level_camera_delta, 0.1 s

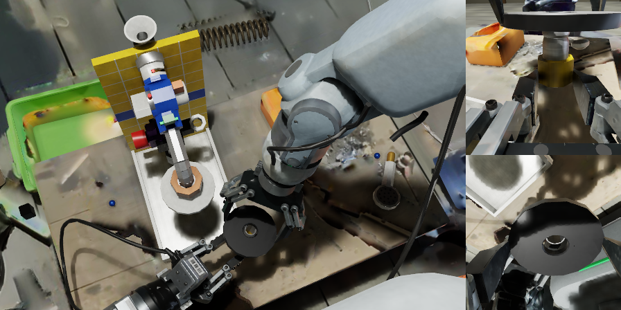R 28 825 216, -26 92 -30, 92 14 -36, 84. L 16 874 209, 76 20 61, 62 4 -79, 30. Camera 984, 0 92 38, 100 0 0

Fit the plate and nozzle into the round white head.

R501509501501500499459 L504490501502501498470
